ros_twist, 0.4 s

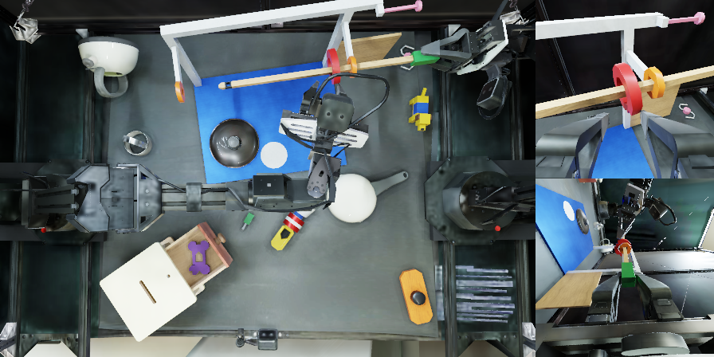R 271 -288 226, -14 99 1, 1 0 100, 20. L 210 -117 212, 92 -19 -34, -20 -98 -1, 33. Camera 3 -10 870, 6 1 -100, 0 -100 -1

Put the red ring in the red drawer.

right_twist: {linear: {x: 0.000, y: 0.000, z: 0.000}, angular: {x: 0.00, y: 0.00, z: 0.00}}
right_gripper: {position: 0.007}
left_twist: {linear: {x: 0.021, y: -0.004, z: -0.011}, angular: {x: 0.00, y: 0.00, z: -0.01}}
left_gripper: {position: 0.030}
